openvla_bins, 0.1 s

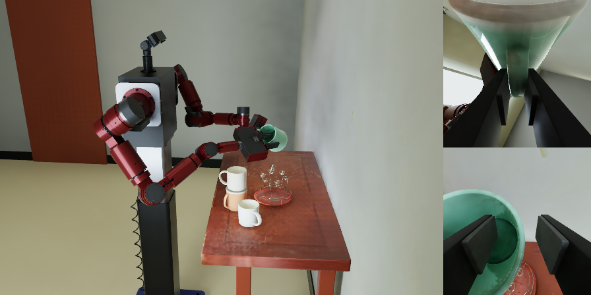R 209 -29 1623, 92 -13 38, 35 72 -60, 44. L 167 -65 1717, 21 11 -97, 45 -89 0, 15. Camera 904, 0 -94 -34

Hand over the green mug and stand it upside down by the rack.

123 129 124 128 128 128 144 128 128 128 128 128 127 0
